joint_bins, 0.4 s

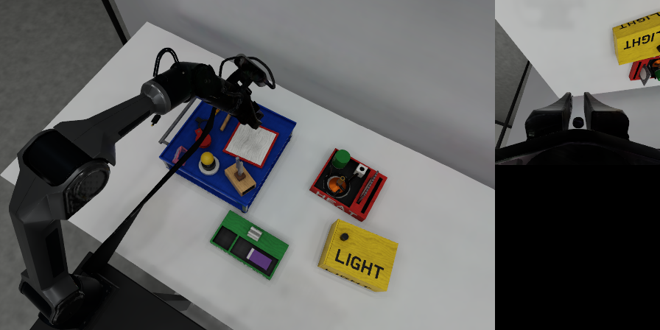R joints -20 63 -51 2 52 -3, 262 -363 304, 54 -11 -83, 22 98 2, 15. L joints -6 123 -100 -23 44 32, 529 198 196, 47 -32 -83, 43 90 -10, 25. Camera 167 1 835, 34 20 -92, 52 -86 0

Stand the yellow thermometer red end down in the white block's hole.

128 128 128 128 128 128 37 140 136 115 159 143 91 67
